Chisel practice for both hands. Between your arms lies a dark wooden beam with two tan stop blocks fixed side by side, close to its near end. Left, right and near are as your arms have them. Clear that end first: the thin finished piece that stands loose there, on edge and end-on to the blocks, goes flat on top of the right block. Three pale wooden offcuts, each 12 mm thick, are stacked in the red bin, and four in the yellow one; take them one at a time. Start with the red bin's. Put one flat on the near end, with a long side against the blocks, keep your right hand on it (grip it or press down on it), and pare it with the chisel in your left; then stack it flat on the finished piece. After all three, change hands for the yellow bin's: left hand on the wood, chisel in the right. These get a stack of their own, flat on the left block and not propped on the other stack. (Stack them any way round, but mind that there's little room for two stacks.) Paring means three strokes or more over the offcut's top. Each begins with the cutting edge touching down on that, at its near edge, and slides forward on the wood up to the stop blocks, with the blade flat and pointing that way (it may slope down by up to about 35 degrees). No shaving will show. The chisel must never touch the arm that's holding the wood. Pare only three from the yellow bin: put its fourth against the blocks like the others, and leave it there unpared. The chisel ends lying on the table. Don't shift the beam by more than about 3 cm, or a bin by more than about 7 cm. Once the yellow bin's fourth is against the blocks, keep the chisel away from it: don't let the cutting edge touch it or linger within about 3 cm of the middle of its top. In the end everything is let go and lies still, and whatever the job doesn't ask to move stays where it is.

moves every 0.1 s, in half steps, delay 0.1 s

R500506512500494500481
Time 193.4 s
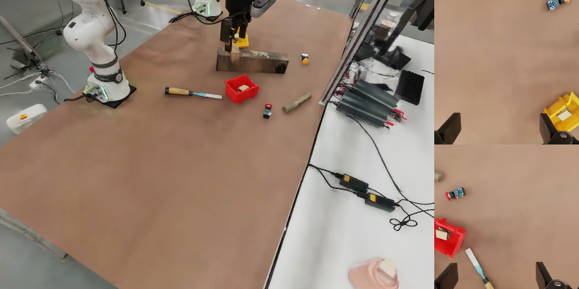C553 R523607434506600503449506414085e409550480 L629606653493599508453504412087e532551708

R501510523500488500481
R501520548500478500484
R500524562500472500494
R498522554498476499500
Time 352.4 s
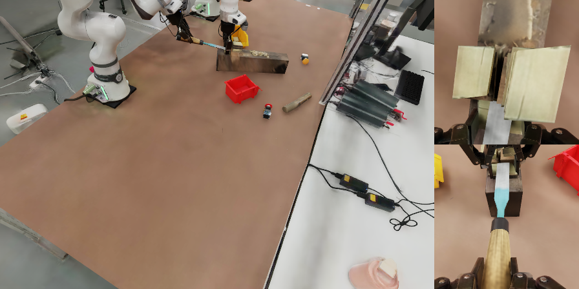C553 R478674561556583502502501400033e398547481 L528690560503600501518501402049e523571666

R478466499 L500504500
R449482511498506499490 L500504500
R431494517497514501490 L500504500
R429492530497518501490 L493494501500502500490
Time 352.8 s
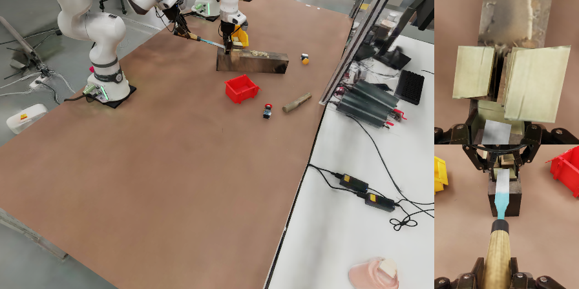C553 R471670563556583499498500400033e397547476 L528690560503600501518501402049e523570666

R431490531500518500490 L487486502500506500490
R434490525500516500490 L483476502500510500490
R456494515498510499490 L484478505500506500490
R455494516497512501490 L487474511500518500490
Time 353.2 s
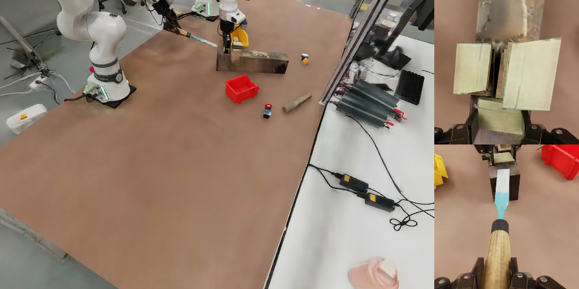C553 R458668568556583493488500401033e396547478 L526687560504600501513500401049e523569668

R448494520500514500490 L487472516500534500490
R456494517498510499490 L489468517498540499490
R483498502 L493474517498538499490
R507500492 L499488515500538500490
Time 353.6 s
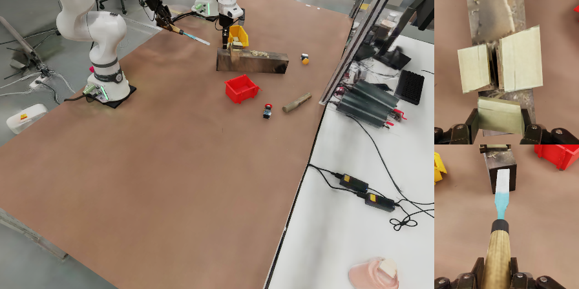C553 R452667571556582489481500402033e395547481 L525682562505600499486500401049e522566671

R500500496 L501492514499538502490
R495500497 L502490513497538501490
R496500498 L501490514497538501490
L500492516498538499490
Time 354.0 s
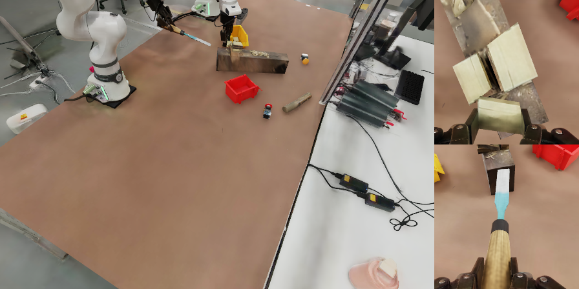C553 R452667571555583490481500402033e395547481 L527681564505600497458499409049e524563674

L500494513498538499490
L502494513497538501490
L504492514499538502490
L507494513499538502490
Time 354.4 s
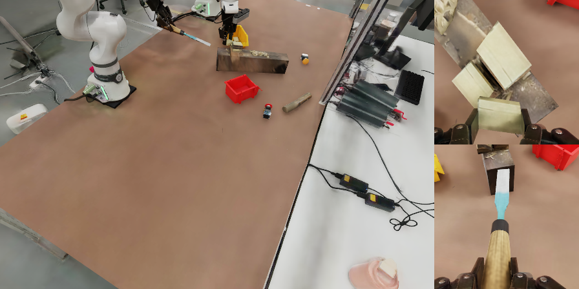C553 R452667571556582489481500402033e395547481 L529681566504600494434499425049e525562678

L506494510499540502490
L510494508499540502490
L517494507499538502490
L520496504499538502490
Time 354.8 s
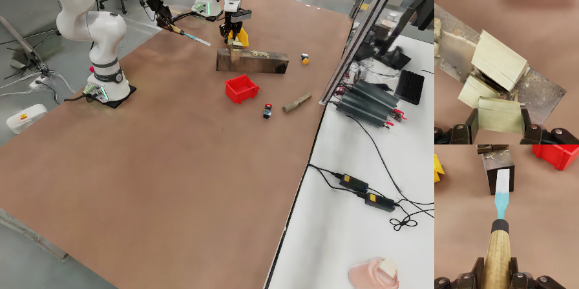C553 R452667571556582489481500402033e395547481 L534680567502600493413498451049e528561680

L519498503498538504490
L506498501498522504490
L504498500498518504490
L502498501499524502490
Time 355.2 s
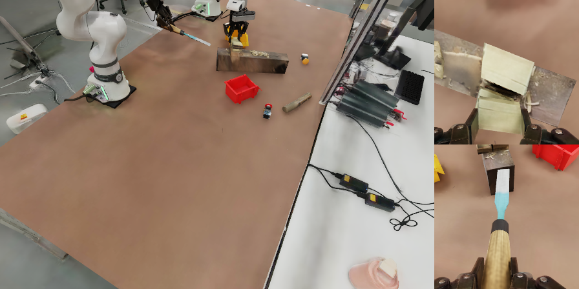C553 R452667571556582489481500402033e395547481 L537680568500600492406497467049e531561681

L509498500499522502490
L506498501499512502490
L496502498499508502490
L496506500500510500490
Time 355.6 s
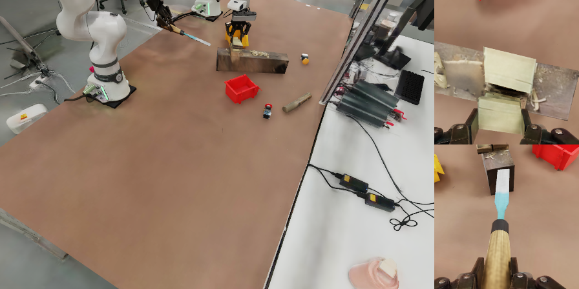C553 R452667571556582489481500402033e395547481 L539680568499600491403497478049e533562682

L500510500502510501490
L498508499
L495504497
L494500499
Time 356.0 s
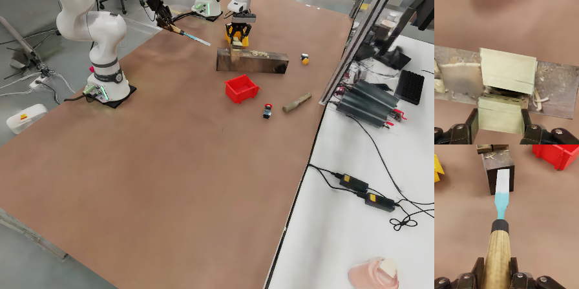C553 R452667571556582489481500402033e395547481 L540683568498600492402497482049e534563681

L493500501
L494498499
L494498499
L494498499
L494498499
L496498500
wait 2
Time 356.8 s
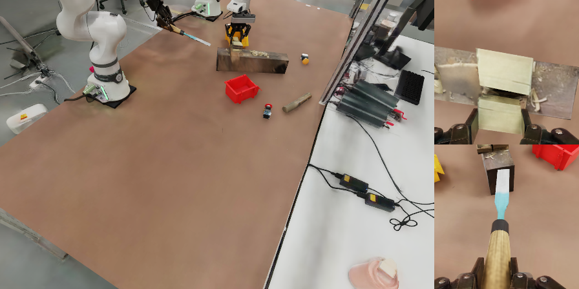C553 R452667571556582489481500402033e395547481 L540683568498600492402497482049e534563681

L497496501500500500519
L499494502500500500519
L499490502500500500519
L499488502500500500513
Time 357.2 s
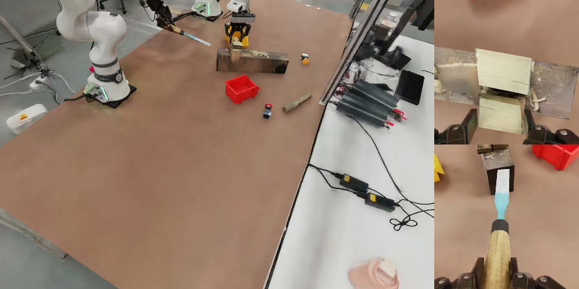C553 R452667571556582489481500402033e395547481 L540682568498600492402497482064e533562681

L499476502
L499464502
L504464523500482500500
L505476541500466500500
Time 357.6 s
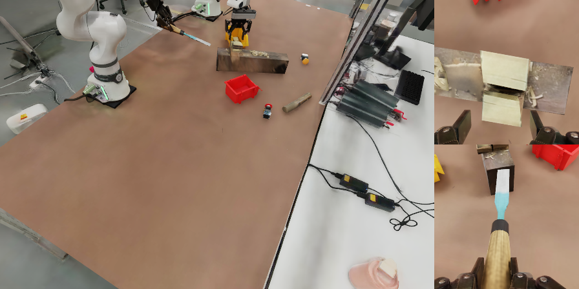C553 R452667571556582489481500402033e395547481 L540675570499600492404497473069e530559685

L507500554500462500500
L506512551498462499500
L507520549498462499500
L505518549498462499500
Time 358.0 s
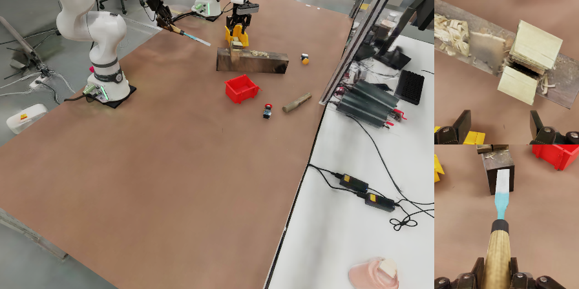C553 R452667571556582489481500402033e395547481 L542677579501600492414497450069e526555690

L505514549498462499500
L507516549500462500500
L507516549500460500500
L506516547500460500500
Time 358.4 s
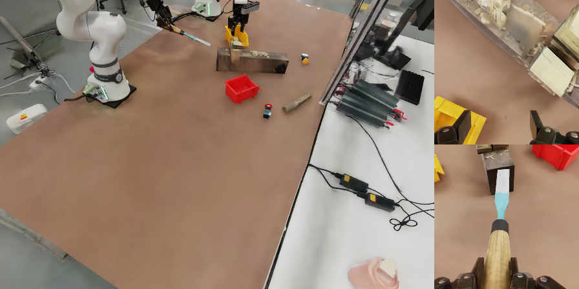C553 R452667571556582489481500402033e395547481 L543680590503600494432498427069e522552694

L506514547499462497500
L505516549499462497500
L507516549499462497500
L507516549498462499500
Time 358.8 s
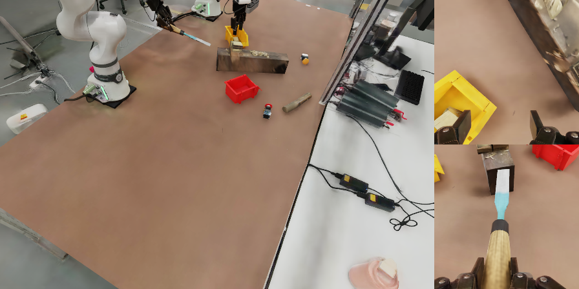C553 R452667571556582489481500402033e395547481 L545684601506600496459499409069e518549698

L505516549500462500500
L505514549500462500500
L506514547500462500500
L506514547498460499500
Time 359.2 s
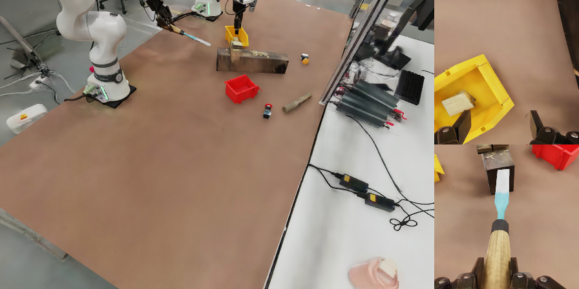C553 R452667571556582489481500402033e395547481 L546687610507600498483499401069e515548701

L507516549498460499500
L507516549500462500500
L508514548500464500500
L507512542500466500500
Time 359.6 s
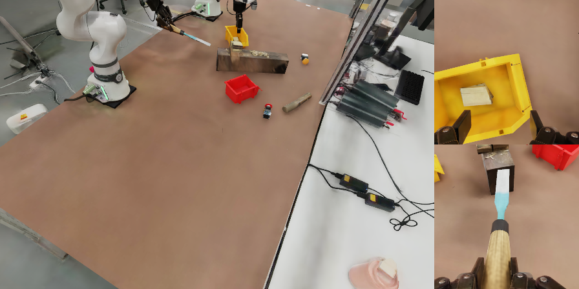C553 R452667571556582489481500402033e395547481 L548690620507600501513500401069e513547704

L503508529498478499500
L501508523498482499500
L503506520498482499500
L505506521500484500500
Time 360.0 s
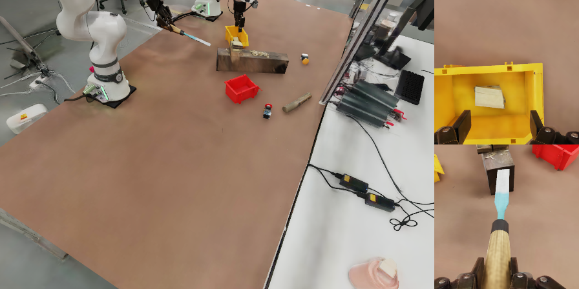C553 R452667571556582489481500402033e395547481 L548692626507600502528500404069e512547705

L505504516500488500500
L501504514500488500500
L500504512500492500500
L502502513498492499500
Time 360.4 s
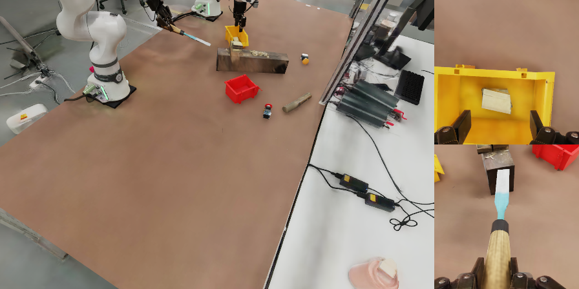C553 R452667571556582489481500402033e395547481 L549693629507600503537500407069e511546706

L504502514498490499500
L502504513498490499500
L500502504
hold
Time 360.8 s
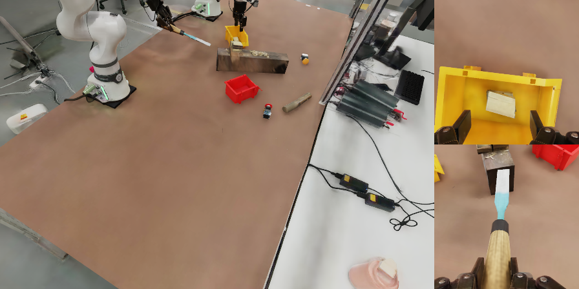C553 R452667571556582489481500402033e395547481 L549693631507600503542500409069e511546707

hold
hold
L497516501500506500500
L493530501500510500500
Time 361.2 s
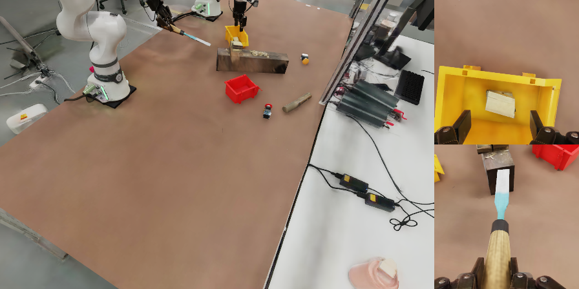C553 R452667571556582489481500402033e395547481 L549694631507600503540500408069e512547705

L489552499500514500500
L492554498500512500500
L495548497500510500500
L497536496500508500500
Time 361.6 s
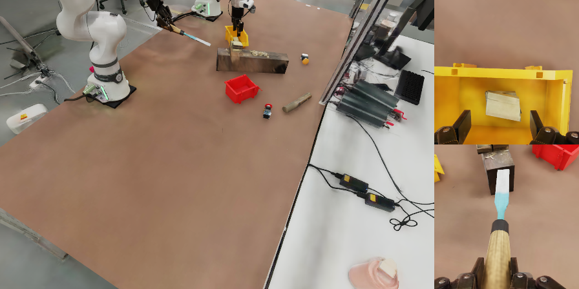C553 R452667571556582489481500402033e395547481 L547704631507600503531500405069e519549701

L497528496500506500500
L496524498500506500500
L499514497
L501510498
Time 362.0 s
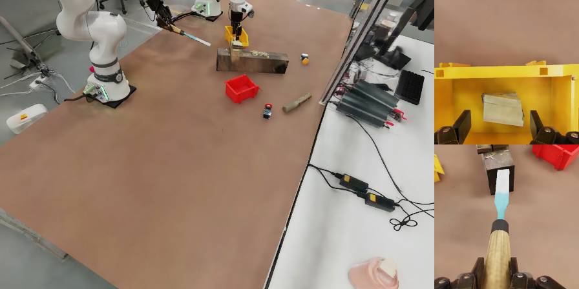C553 R452667571556582489481500402033e395547481 L546708631507600502527500404069e523551697

L502512496
L501518498
L500520496
L501516498
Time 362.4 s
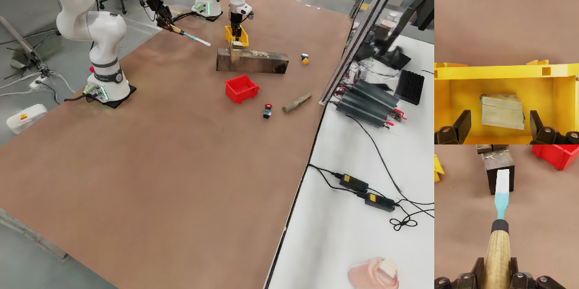C553 R452667571556582489481500402033e395547481 L546711631507600502527500404069e525552695

L501510498
L501506498
L502502496
hold
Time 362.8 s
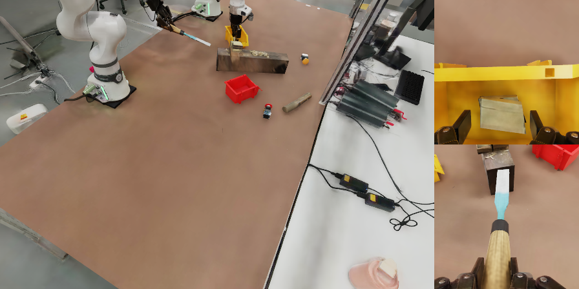C553 R452667571556582489481500402033e395547481 L546712631507600502527500404069e526553694

hold
hold
L501502498500500500460
L500500500500500500460
L500500500500500500460
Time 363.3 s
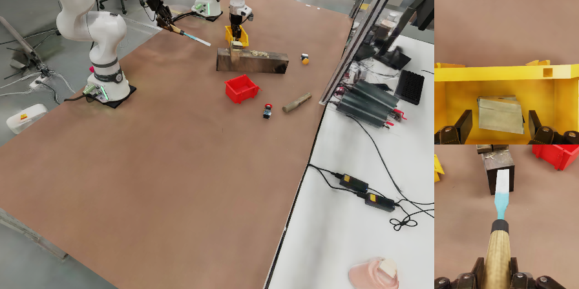C553 R452667571556582489481500402033e395547481 L546712631507600502527500404056e527553694

L500500500500500500460
L500500500500500500460
L500500500500500500460
L500500500500500500460
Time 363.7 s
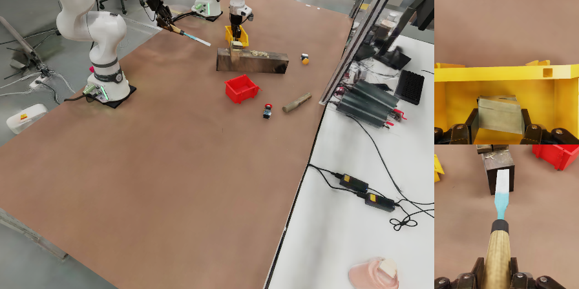C553 R452667571556582489481500402033e395547481 L546712631507600502527500404049e526553694

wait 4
L500486500
L500470500
L501428503
L499400506500502500490
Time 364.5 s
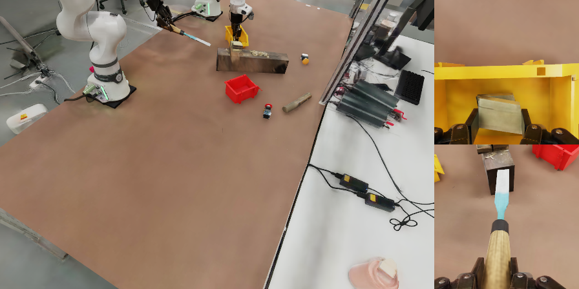C553 R452667571556582489481500402033e395547481 L546707630507600502527500404049e521551698

L483400481500504500490
L468422455501504503490
L460462435502504505490
L471482436
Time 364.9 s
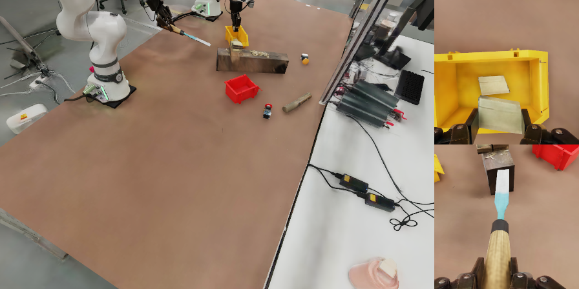C553 R452667571556582489481500402033e395547481 L541689622507600501524499403049e510547705

L473494442
L469490440502502501490
L467484439
L469486440502504501490
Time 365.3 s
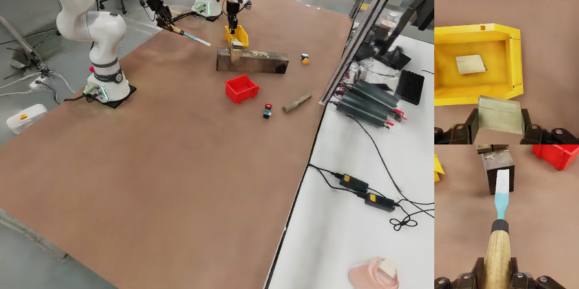C553 R452667571556582489481500402033e395547481 L535687609506600501523500403049e514548700

L469488440
L472488439
L471486441501502503490
L474488438
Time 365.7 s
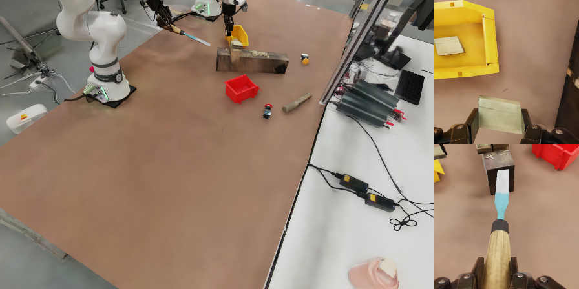C553 R452667571556582489481500402033e395547481 L528685597505600501521500402049e518551693

L479492434501502503490
L482492433
L485496432500502500490
L493496433
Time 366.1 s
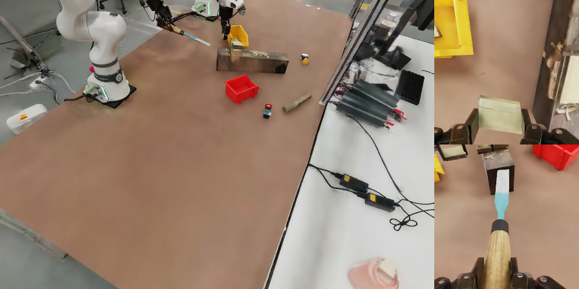C553 R452667571556582489481500402033e395547481 L524683581504600500520500402049e522557684

L496498432502502501490
L500500436
L503500445
L505500457
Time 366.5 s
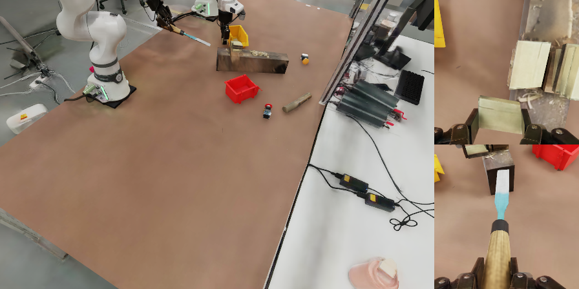C553 R452667571556582489481500402033e395547481 L524684569503600501519501402049e525563676

L503500465
L504498472
L503500479500502500490
L501498489
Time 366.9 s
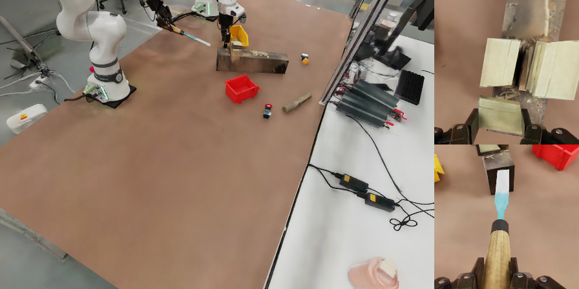C553 R452667571556582489481500402033e395547481 L525684564503600501519500402049e526566672

L501500489
L502498488
L502500483
L503500486
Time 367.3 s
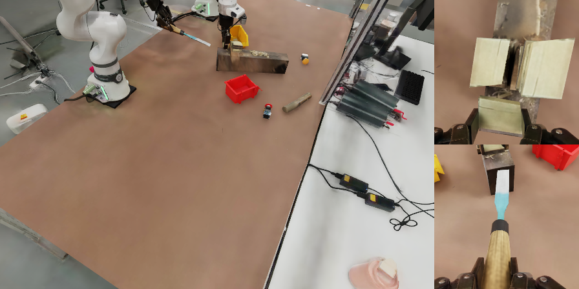C553 R452667571556582489481500402033e395547481 L525684562503600501519500402049e527568670

L503500486
L500498491
L500498496
hold
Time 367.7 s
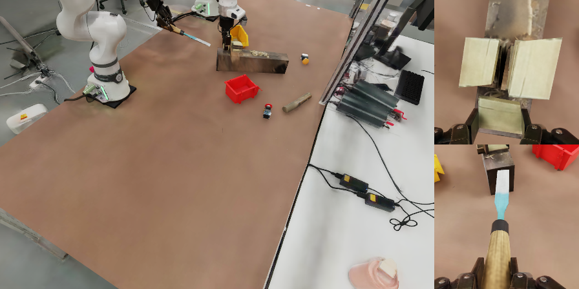C553 R452667571556582489481500402033e395547481 L525684560503600501519500402049e527569669

hold
hold
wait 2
R509502491500496500490 L503516499
R520504484500492500490 L507532499500496500490
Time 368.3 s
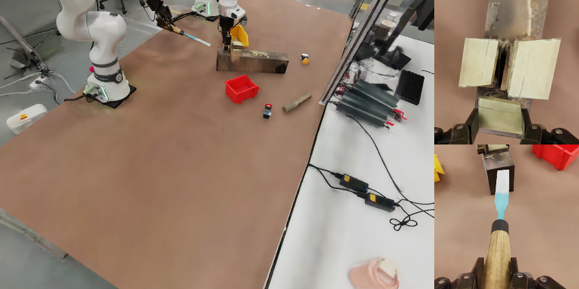C553 R453668570556582490483499401033e395547479 L526685560503600502519501402049e527570668

R542506468502484501490 L513532498
R551506462502478501490 L514518496
R544506465502482501490 L510500499
R536506476500488500490 L506502501
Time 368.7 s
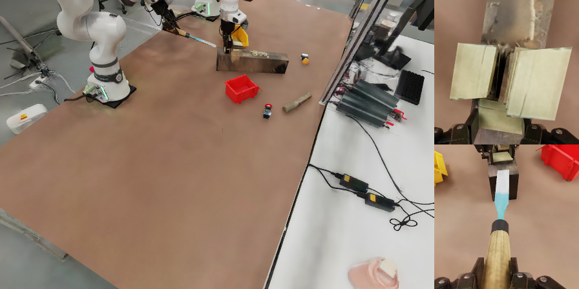C553 R462669563556583497495500400033e396548474 L528689560503600501520501402049e528571667

R532504488501490498490 L504506502
R534506489501492498490 L504508502
R527506488502494501490 L504508500
R518504492500496500490 L504508500
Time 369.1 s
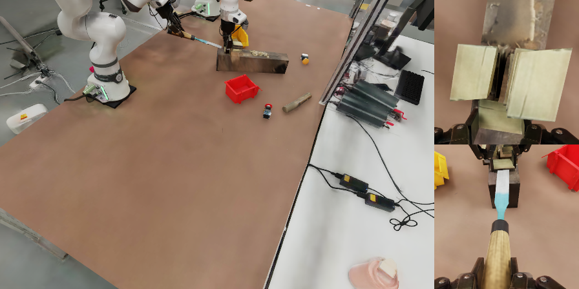C553 R468670561557582500500500400033e396548472 L528689560503600501520501402049e528571667

R516502495500496500490 L505508498
R515504497 L505506498
R515504501 L505506498
R515502501 L505504498
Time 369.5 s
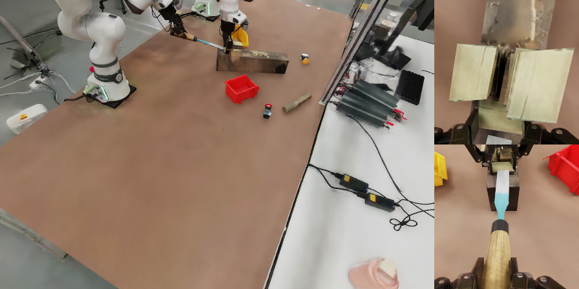C553 R471670560557582500501500400033e396548472 L528690560503600502520501402049e528572667

R515502501 L505504498
R512502500 L505504498
R504500500 L504504500
L504502500
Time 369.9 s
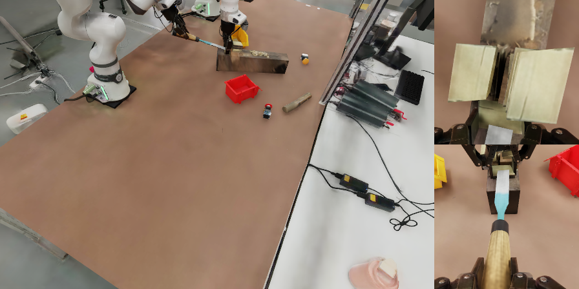C553 R473671560557582500501500400033e397548474 L528690560503600501520501402049e528572667

L504502500
L504502500
L504502500
L504502500
L504502500
L504502500
L504502500
L504502500
L504502500
L504502500
L504502500
R497506501 L502504501
R493512501501498498490 L500504500
R492516502 L500504500
R496514503 L500504500
R508510502 L500504500
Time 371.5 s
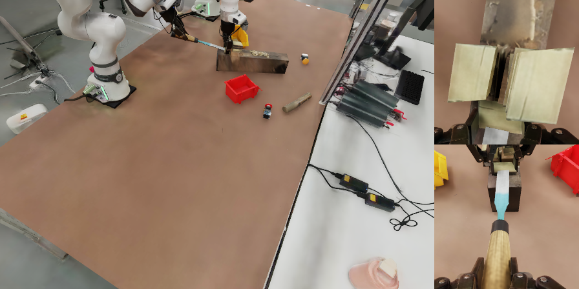C553 R471673560557582501502500400033e397548475 L528690560503600501520501402049e528572667

R515508501 L500504500
R522510501 L500504500
R524508502 L500504500
R524508502 L500504500
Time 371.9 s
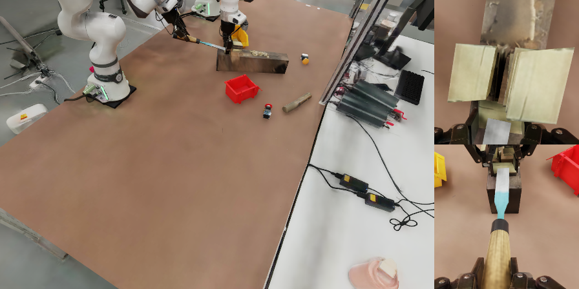C553 R475674560557582501502500400033e397547479 L528690560503600501520501402049e528572667

R521508503 L500504500
R520508502 L500504500
R520506502 L500504500
R515492501 L500504500
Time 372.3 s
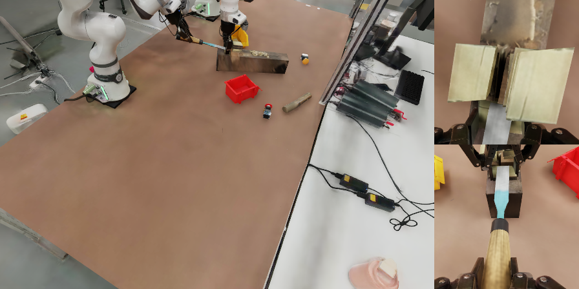C553 R478675561557582501502500400033e398547481 L528690560503600501520501402049e528572667

R513478500 L500504500
R497470501 L500504500
R478472502 L500504500
R458486502 L500504500
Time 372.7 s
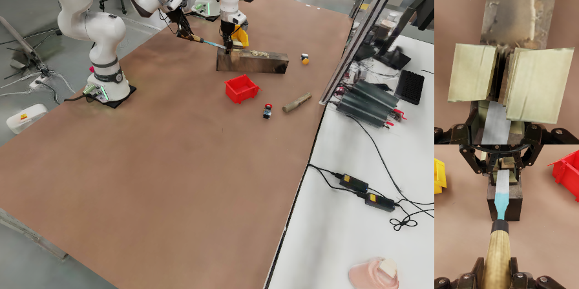C553 R477671561557582502503501400033e397547478 L528690560503600501520501402049e528572667

R455496498 L500504500
R478506499 L500504500
R494512499 L500504500
R502516501 L500504500
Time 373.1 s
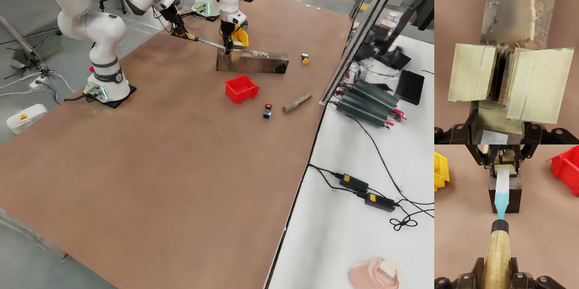C553 R471672561557582501502500400033e397548474 L528690560503600501520501402049e528572667

R501514503 L500504500
R508510502 L500504500
R514508503 L500504500
R521508503 L500504500
